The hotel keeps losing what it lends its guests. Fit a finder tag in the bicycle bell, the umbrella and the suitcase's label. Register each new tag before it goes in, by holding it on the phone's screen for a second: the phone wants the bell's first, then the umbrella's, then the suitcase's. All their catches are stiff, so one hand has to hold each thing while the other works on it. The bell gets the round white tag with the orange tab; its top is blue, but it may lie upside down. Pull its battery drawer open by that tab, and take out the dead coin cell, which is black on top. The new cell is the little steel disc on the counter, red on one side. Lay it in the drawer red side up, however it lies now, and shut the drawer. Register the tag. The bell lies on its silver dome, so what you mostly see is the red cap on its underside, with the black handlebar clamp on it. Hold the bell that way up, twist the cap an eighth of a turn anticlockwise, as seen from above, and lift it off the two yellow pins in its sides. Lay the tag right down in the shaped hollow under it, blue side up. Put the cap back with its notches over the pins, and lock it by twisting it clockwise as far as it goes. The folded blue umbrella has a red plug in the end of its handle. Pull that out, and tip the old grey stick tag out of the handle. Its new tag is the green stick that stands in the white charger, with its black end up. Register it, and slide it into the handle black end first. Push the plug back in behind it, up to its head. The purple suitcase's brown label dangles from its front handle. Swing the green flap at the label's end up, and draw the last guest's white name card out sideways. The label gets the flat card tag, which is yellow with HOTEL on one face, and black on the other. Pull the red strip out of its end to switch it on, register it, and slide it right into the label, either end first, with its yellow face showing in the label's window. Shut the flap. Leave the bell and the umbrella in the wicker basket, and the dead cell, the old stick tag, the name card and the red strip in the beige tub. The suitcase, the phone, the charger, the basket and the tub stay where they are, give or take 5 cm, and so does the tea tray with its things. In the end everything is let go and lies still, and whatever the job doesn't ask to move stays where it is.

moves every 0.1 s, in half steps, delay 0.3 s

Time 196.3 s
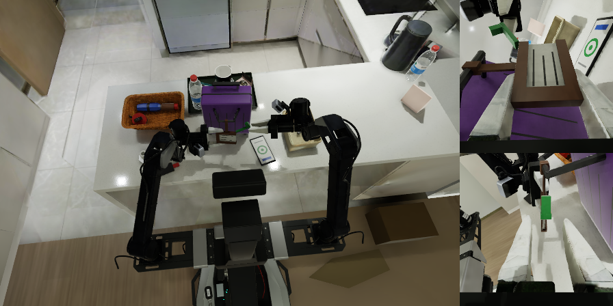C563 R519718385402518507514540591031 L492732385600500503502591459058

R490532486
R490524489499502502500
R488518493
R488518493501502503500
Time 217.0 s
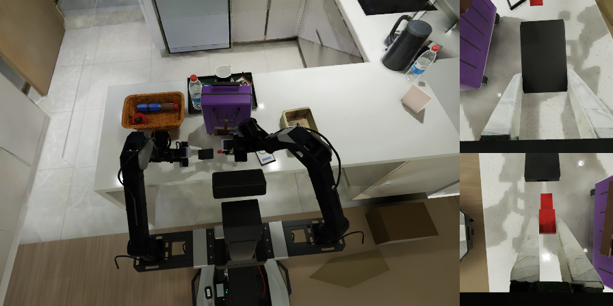C563 R494744373434572522495466594017 L466753374589542519504534406045

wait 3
R521500508498514503490 L507490500510502499490
R541500517495528504490 L513482499523506498490
R579500529493550507490 L525468497542512498490
R600500537489564510490 L532458499553514498490
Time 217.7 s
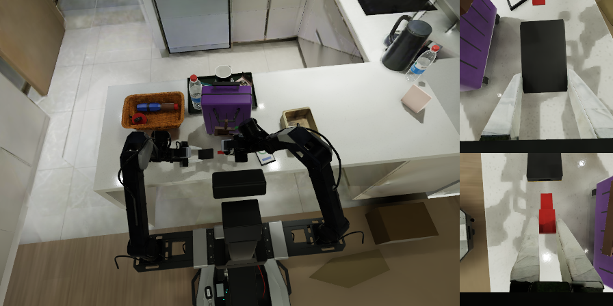C563 R494744373434571522496467594017 L467753375589542520504535406045

R619500540487572513490 L539448501564518496490
R625502541487576513490 L542444501569520496490
R628502541488578511490 L544448502569520496490
R624502540486576510490 L544448502569518496490
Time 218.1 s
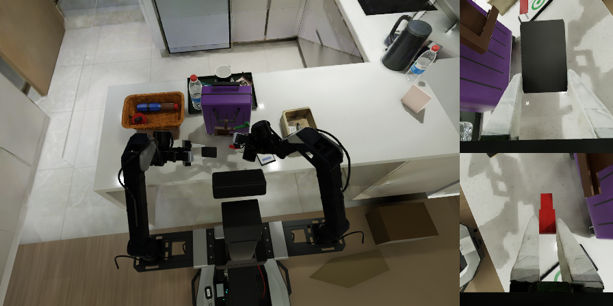C563 R509743378440569540532475591017 L472747375591534524497562421045

R622498542487576513490 L543446503570518495490
R623496545487578513490 L543444503570520495490
R626496544487578513490 L543448503569520496490
R623498545487576513490 L543446506570518497490
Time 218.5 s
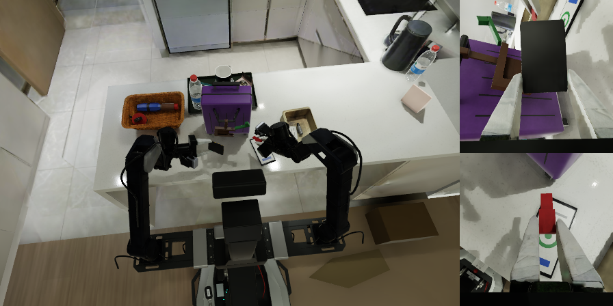C563 R533744387462570560577488563017 L480735377595519524491592461045

R624496548488576511490 L543444506570518495490
R624498548486578510490 L543444506570520495490
R622498547485578512490 L537454505560516495490
R622500547487576513490 L532458506550512496490
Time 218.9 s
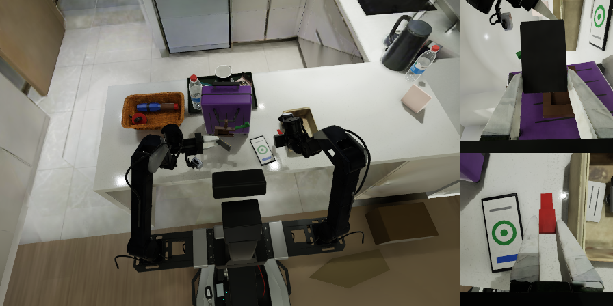C563 R557744394490574566599501514017 L488725377598507517491599509045

R594520538490558508490 L521472504534510498490
R569542529492540505490 L515482502520506498490
R532572513494520501490 L506492502507502500490
R512586500496506500490
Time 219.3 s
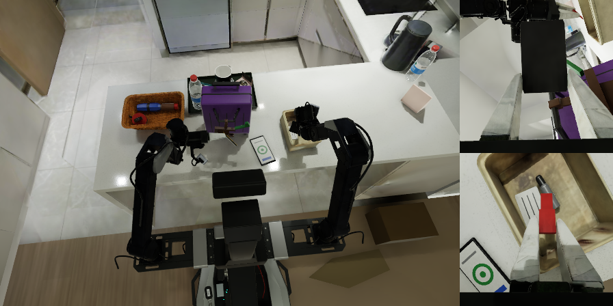C563 R580744402516580557592509462017 L495716377600500508497588548045

R502574497
R502558494
R501530498
R500510500
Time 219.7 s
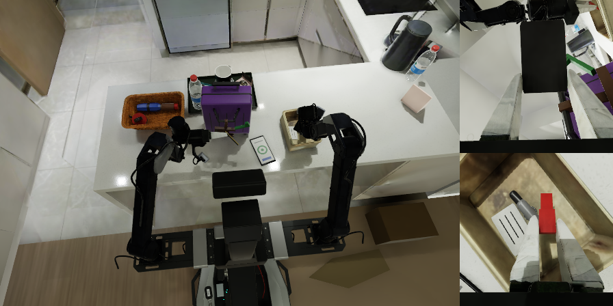C563 R586755405522582553587509451017 L496715377600499506498585553045

hold
hold
R499500502500500500514
R500500500500500500514
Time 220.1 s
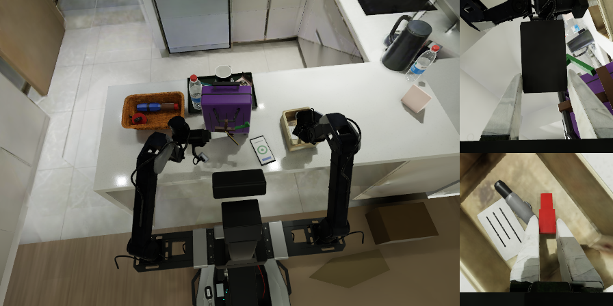C563 R586761405522583552587508451017 L496715377600499506498585553045

R500500500500500500512
hold
hold
hold
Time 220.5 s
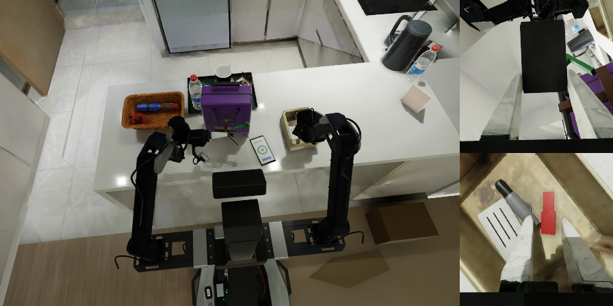C563 R586761405522582552587508451029 L496715377600499506498585553045

hold
R496472500503500499500
R491444499
R490412496
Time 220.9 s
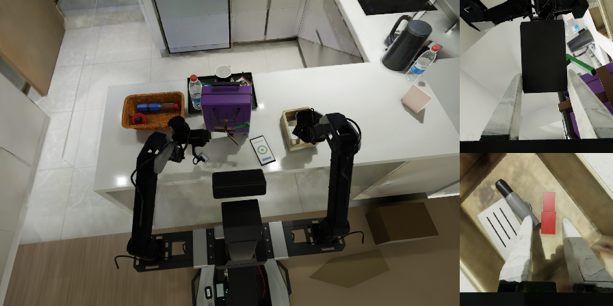C563 R586761405522582552587508451030 L496715377600499506498585553045

R490392496
R472400485506486513505
R455414474507474526505
R429440462509458539512
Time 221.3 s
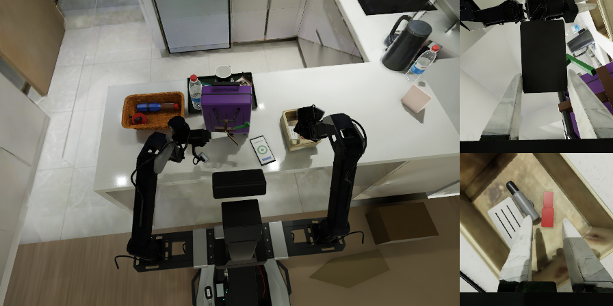C563 R585751403522583551587508451030 L496715377600499506498585553045

R414460453511448547509
R406470450511444550514
R409474449510446551509
R408474451510446551514
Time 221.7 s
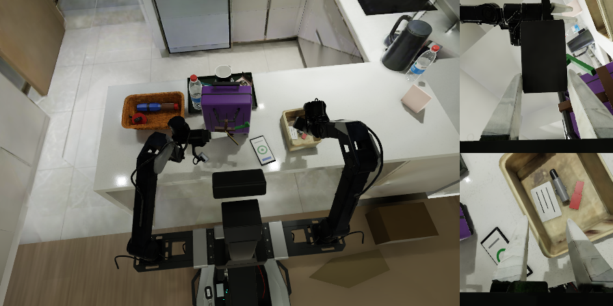C563 R573735398491581558592529473040 L496715377600499506498585553045

R410476452510444551510
R404476449510442551511
R403480451508444550506
R403480451508444550500
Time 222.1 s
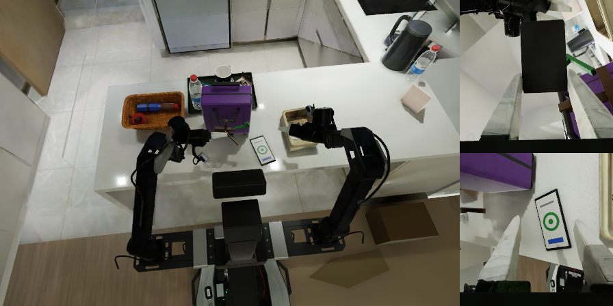C563 R553729389441563550577562512057 L496715377600499506498585553045

R402478450508442550500
R410480452508446548500
R415482455508448543500
R435490468510464530500
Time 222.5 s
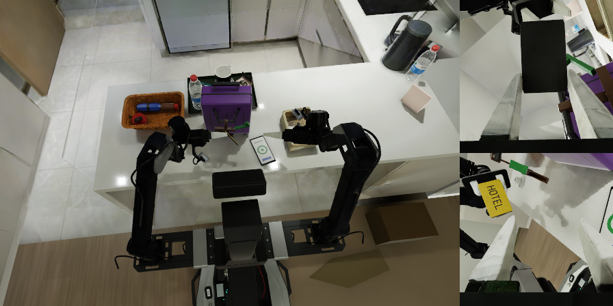C563 R535723379408532523539582542065 L496715377600499506498585553045

R452498479507476519500
R467498489505488510500
R473500497505496503500
R486500500
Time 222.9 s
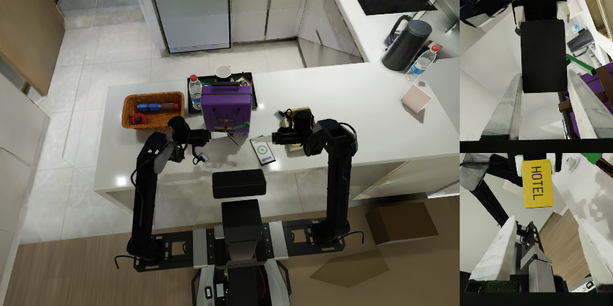C563 R520719372400506494503586552065 L496715377600499506498585553045

R493500500
hold
hold
hold
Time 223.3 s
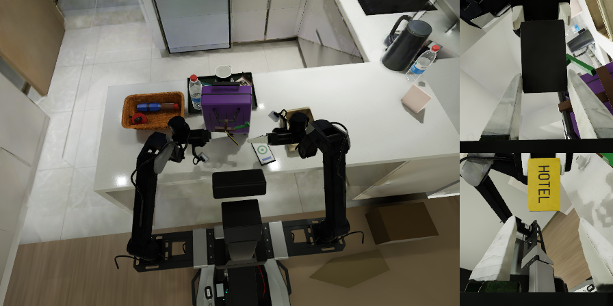C563 R517719371400503491498585553065 L496715377600499506498585553045

hold
R481500497
R465500495499500502500
R466500490
R471502493
R474500496
R476500497
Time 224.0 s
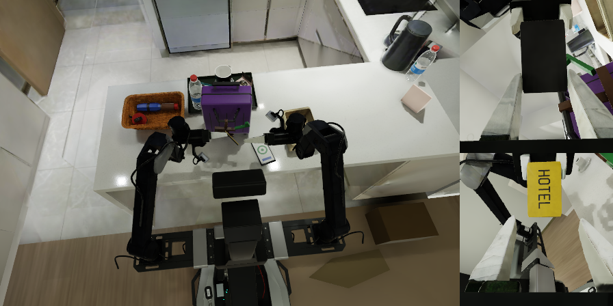C563 R513719371400503491498585553065 L496715377600499506498585553045

R480500494
R488500497
R489500498
R487500499
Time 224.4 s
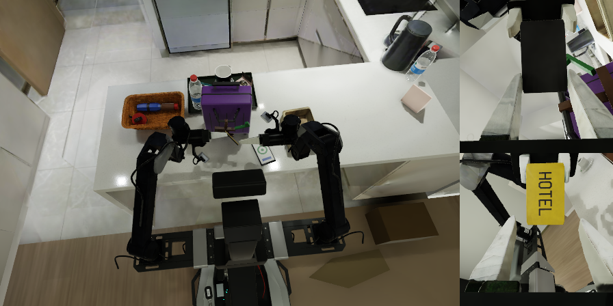C563 R508719370400503491498585553065 L496715377600499506498585553045

R482500498
R485500498
R491498499499498502460
R496498500499498502460
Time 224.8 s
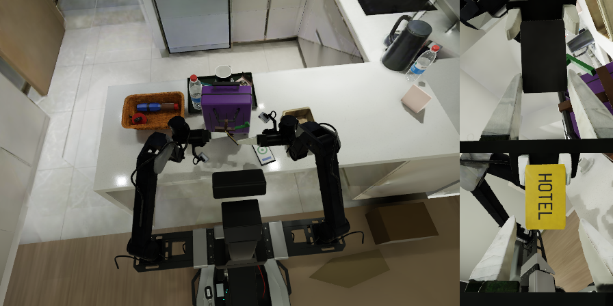C563 R506719370400503491498585553065 L496715377600499506498585553045

R498500499500500500460
R498500499500500500460
R498500499500500500460
R498500499500500500460
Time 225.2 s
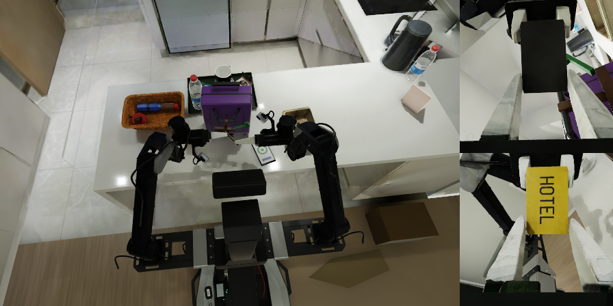C563 R505719370400502491497585553045 L496715377600499506498585553045

hold
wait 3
L500500500500500500517
L500500500500500500517
L500500500500500500515
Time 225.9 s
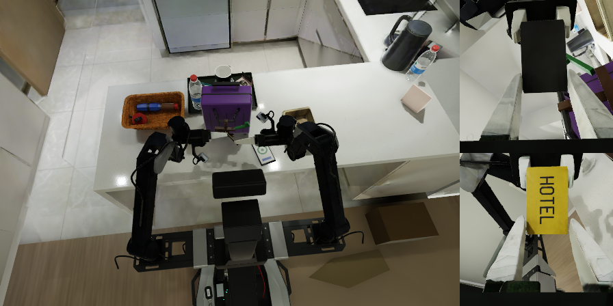C563 R505719370400502491497585553045 L496715377600499506498585553045

hold
hold
hold
hold
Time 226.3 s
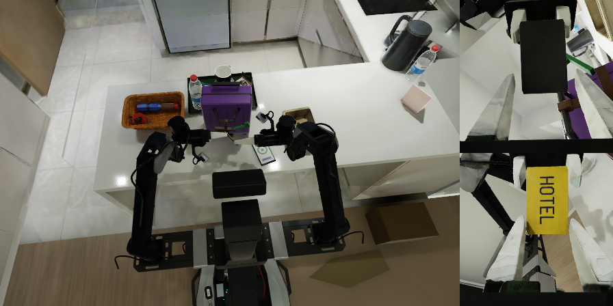C563 R504719370400502491497585553045 L496715377600499506498585553061

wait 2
L477500499
L451500499
L424512511491494499507
L412526520479490499507
R513510506504504490490 L429556538456486498521
R526520512510508480490 L446580556437484495518
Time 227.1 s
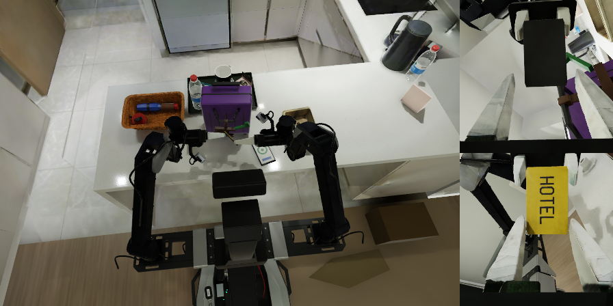C563 R504719370400502491497585553045 L492715377600499505499585552062

R545534519515512465490 L460586555438484494511
R554544523520516453490 L466576547448486493500
R568560524523518441490 L482548529467492496500
R577570525527520434490 L498526515485496498500
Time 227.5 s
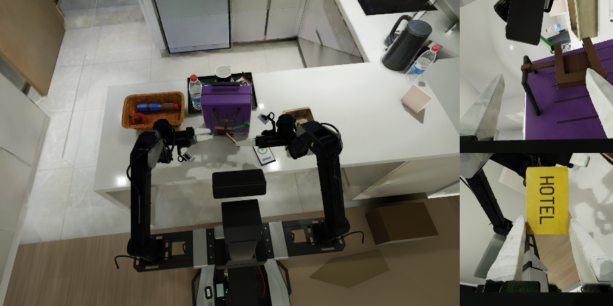C563 R507723371401512494506581558045 L479725384599499513498598521083

R579572521528520433490 L512508507494498498500
R573568516526518436490 L518504505
R569566515527518439490 L513502501
R567568514526518441490 L504502500
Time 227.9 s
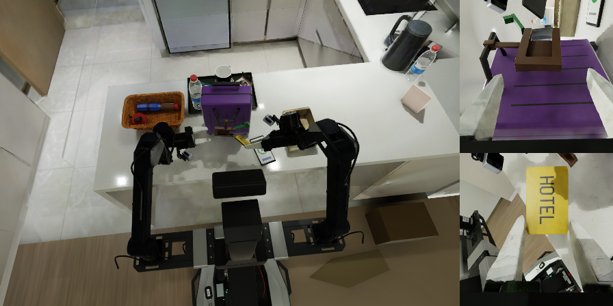C563 R519736376413549511542559569045 L476734389598500518500600500085

R557562510523514448490
R550556510522512455490
R532542506514508471490
R517534499506502483490
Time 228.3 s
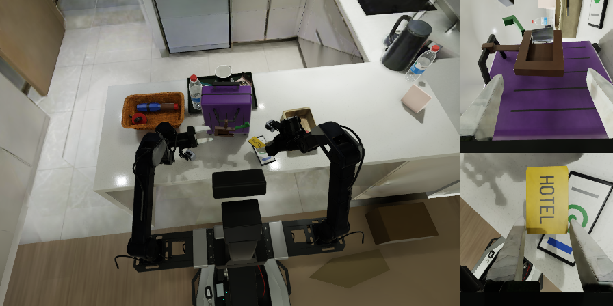C563 R534749380444576534570521569045 L478734390598500518500600500085

R507526500503500492490
R503522499
R501514498
R501508498
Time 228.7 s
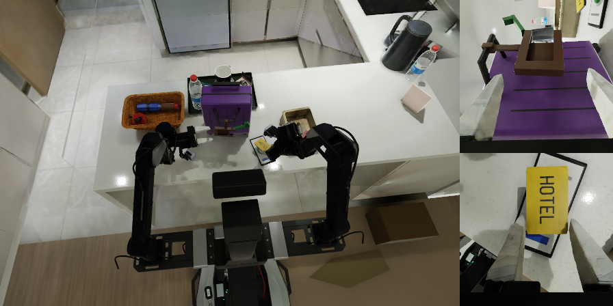C563 R540756382461581544575501566045 L478734390598500518500600500085

hold
hold
hold
hold
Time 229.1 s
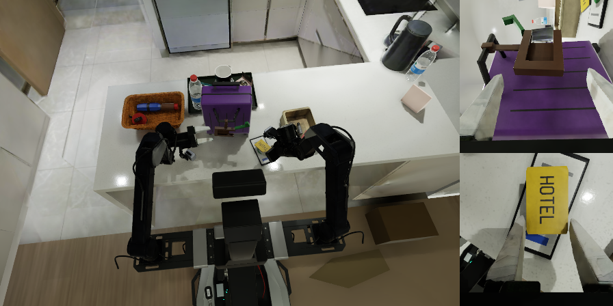C563 R540758382461581544575500566045 L478734390598500518500600500085

R498514499
R496524500
R495528497
R496520495
R497514498
R498514499
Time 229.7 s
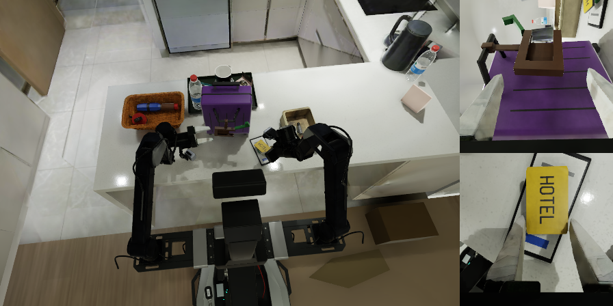C563 R540761382461581544575500566045 L478734390598500518500600500085

R498514499
R499516497
R500516500
R502514497
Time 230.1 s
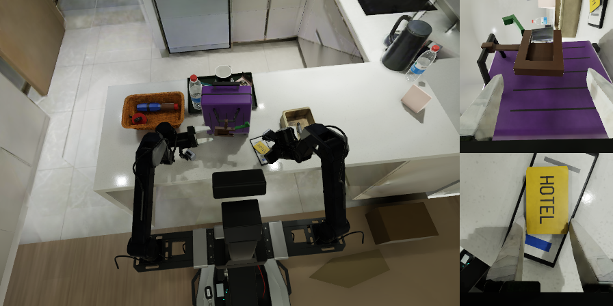C563 R539764382461581544575500566045 L478734390598500518500600500085

R503512495
R503510492
R503510492
R503510492
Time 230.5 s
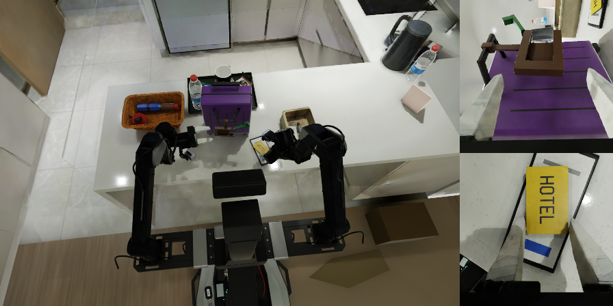C563 R539765383461580545575499566045 L478734390598500518500600500085

R504510493
R504510493
R503508492
R503508492
R503506495
R503506495
R502504494
R500504496
R502504497
R502502497
R502502497
R502502497
R502502497
R499502497
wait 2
R500486500502500501490 L520494506500500512500
R499468502 L537486512499500523500
R494446506509496496490 L550482508497502517500
R488426516523490493490 L550482508499502509500
R476412523545478486490 L542498505
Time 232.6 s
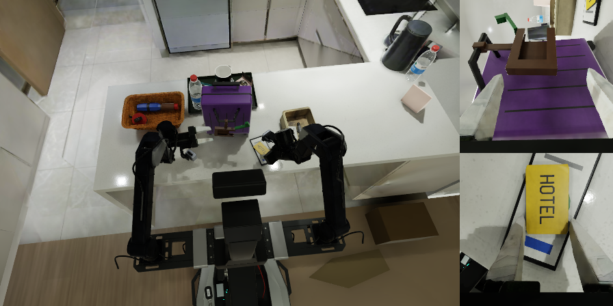C563 R539765381462582543575501566046 L480736391598505520495600499085

R469408523559468481490 L536506504
R464410515563464476490 L522504502
R465410514564464474490 L509500501
R464406515564462477490
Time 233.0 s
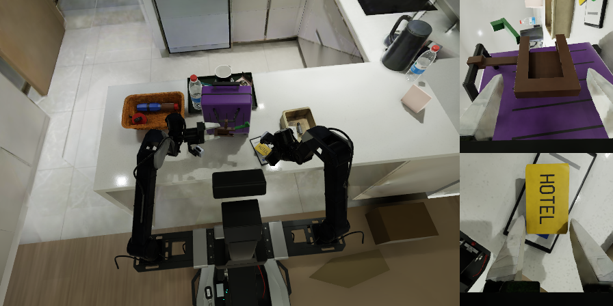C563 R540758379468581548566483573046 L488733393597511519489599499085

R464404512565462480490
R466406512563464479490 L501500498501502498460
R466406509564464477490 L501500498501502498460
R469412508558468483490 L500502500500500500460
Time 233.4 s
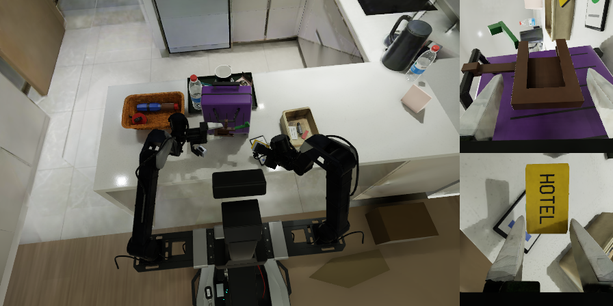C563 R537748378470568566535443574046 L490733393598511519489599500085

R471418508552472485490 L500500500500500500460
R474432512539482494490 L500500500500500500460
R471442512527490503490 L500500500500500500460
R469452516519496507490
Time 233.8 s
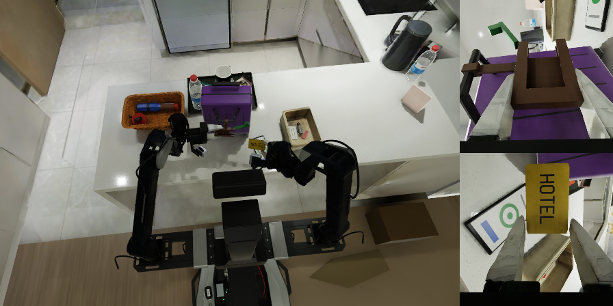C563 R533738377464551578502417555046 L490733393598511518489599500058

R468458517515498510490
R474458519512500510490
R479456518511500512490
R485456516511500512490
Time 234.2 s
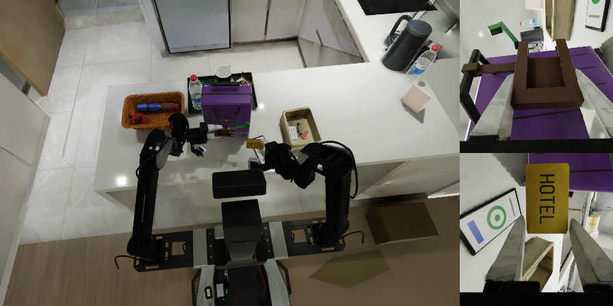C563 R530735377461546580493412547046 L490733393598511518489599500058

R486456515513500513490
R486454515513500513490
R488456516513500513490
R491468511509500508490
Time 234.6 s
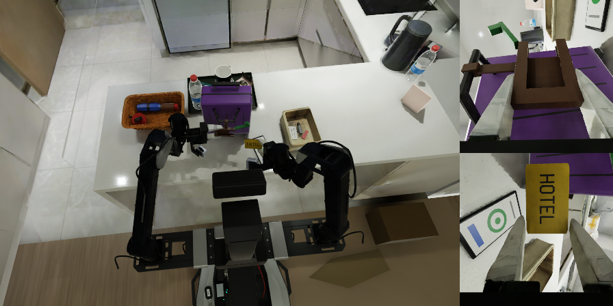C563 R529736377461546580492412547046 L490733393598511518489599500058

R493480507506500506490
R495490504
R499496502
hold
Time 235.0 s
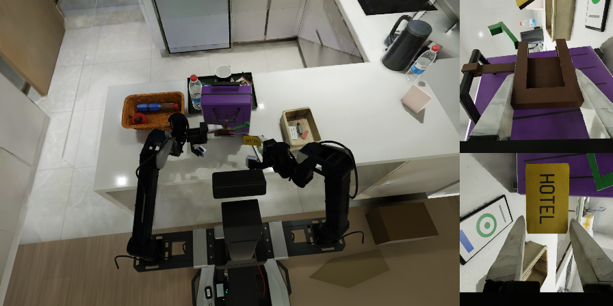C563 R528731379460541582496410543046 L490733393598511518489599500058

hold
hold
L504502490486504496490
L506504480473508490490
